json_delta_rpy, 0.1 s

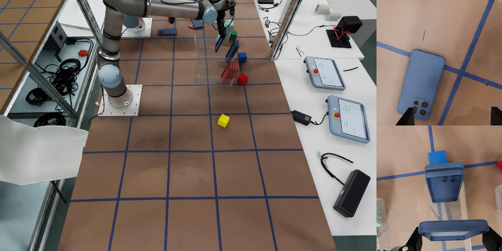R 646 -18 216, 31 -3 -95, -11 -99 -1, 73. L 291 266 131, -6 -3 -100, 35 -94 1, 88. Camera 431 -1136 1006, -1 50 -87, 100 -1 -1

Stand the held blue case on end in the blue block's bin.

{"right": {"position": {"x": -0.4, "y": 0.2, "z": 0.0}, "rotation": {"roll": 0.0, "pitch": 0.2, "yaw": -0.1}, "grip": 0.57}, "left": {"position": {"x": -5.4, "y": 5.4, "z": -3.6}, "rotation": {"roll": 0.0, "pitch": -0.5, "yaw": -1.7}, "grip": 1.00}}
